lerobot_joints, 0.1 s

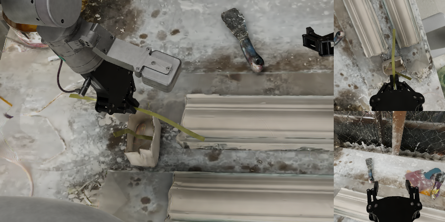R joints -5 13 25 -117 -15 55 52, 462 -339 195, 79 18 -59, 23 -97 1, 71. L joints -103 19 120 -98 -56 35 -40, 348 -12 161, -7 -24 -97, -95 31 -1, 5. Camera 3 -197 850, 43 16 -89, 7 -99 -14
{"right_j1.pos": -4.9, "right_j2.pos": 13.3, "right_j3.pos": 25.4, "right_j4.pos": -116.7, "right_j5.pos": -15.2, "right_j6.pos": 54.8, "right_j7.pos": 51.9, "right_grip.pos": 100, "left_j1.pos": -103.2, "left_j2.pos": 19.3, "left_j3.pos": 120.1, "left_j4.pos": -98.1, "left_j5.pos": -55.7, "left_j6.pos": 35.1, "left_j7.pos": -39.6, "left_grip.pos": 7}

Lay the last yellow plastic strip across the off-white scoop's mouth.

{"right_j1.pos": -4.9, "right_j2.pos": 13.3, "right_j3.pos": 25.4, "right_j4.pos": -116.7, "right_j5.pos": -15.2, "right_j6.pos": 54.8, "right_j7.pos": 51.9, "right_grip.pos": 100, "left_j1.pos": -99.3, "left_j2.pos": 18.7, "left_j3.pos": 122.2, "left_j4.pos": -95.5, "left_j5.pos": -53.1, "left_j6.pos": 31.0, "left_j7.pos": -38.4, "left_grip.pos": 0}
